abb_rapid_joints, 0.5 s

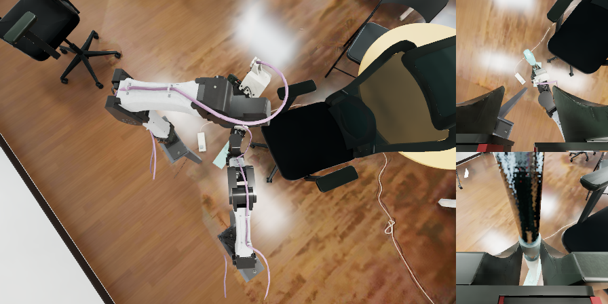R joints 60 158 87 61 16 7, 355 211 860, 72 68 -17, 68 -73 -7, 26. L joints -42 92 100 -78 -43 -51, 301 171 1199, 65 34 -68, 36 -93 -13, 87. Camera 116 -16 1743, 10 14 -99, 83 -56 1
T_ROB_R: MoveAbsJ [59.5,158.0,86.5,61.1,16.0,6.6], vmax, fine, tool0;
T_ROB_R: g_MoveTo 26.5;
T_ROB_L: MoveAbsJ [-41.8,91.7,100.0,-77.5,-43.4,-51.1], vmax, fine, tool0;
T_ROB_L: g_MoveTo 87.0;

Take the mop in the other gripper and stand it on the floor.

T_ROB_R: MoveAbsJ [62.9,158.3,89.1,59.8,30.9,8.9], vmax, fine, tool0;
T_ROB_R: g_MoveTo 0.0;
T_ROB_L: MoveAbsJ [-43.6,93.3,99.4,-76.9,-51.1,-58.5], vmax, fine, tool0;
